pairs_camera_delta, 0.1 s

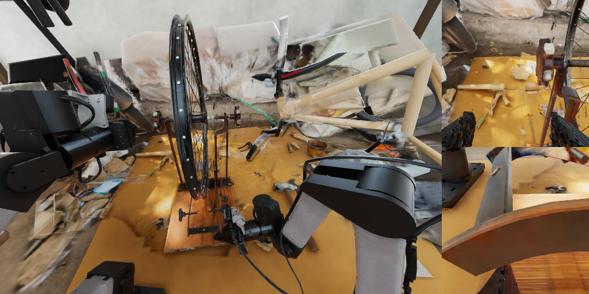R -12 297 469, -95 28 12, -3 -49 87, 0. L -275 -50 404, -6 -35 94, 100 -8 4, 57. Camera 556, -4 -85 -52

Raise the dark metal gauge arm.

R: position x=-5 y=-10 z=+2 rotation rx=+1.3 ry=-0.5 rz=+0.7 | L: position x=+0 y=+0 z=+0 rotation rx=-0.1 ry=+0.0 rz=+0.1 grip=-1
